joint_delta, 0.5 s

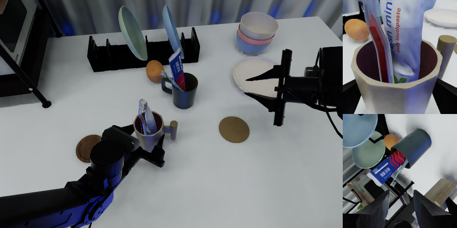R joints -5 87 63 -20 -45 95, 396 -226 193, 58 67 -47, -71 12 -70, 30. L joints -36 101 36 49 -2 0, 366 39 76, 77 -55 -33, -59 -81 0, 80. Camera 82 15 598, 54 -7 -84, -14 -99 0

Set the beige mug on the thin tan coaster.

R393189239595566074501 L402569621462474497459
